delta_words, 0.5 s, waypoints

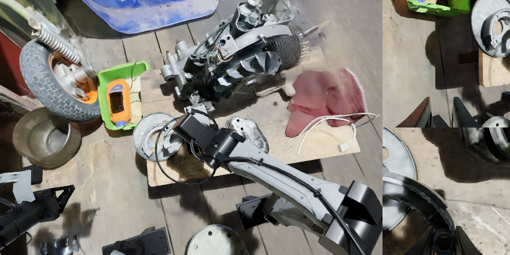R 21 656 161, -14 90 41, 95 0 32, 20. L -336 576 -12, 27 83 49, 91 -38 14, 20. Camera 750, 0 96 27, 100 0 0

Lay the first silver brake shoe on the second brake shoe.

R left 80 up 2 away 22 tipnear 1 ccw 25 close 6 L right 0 open 1
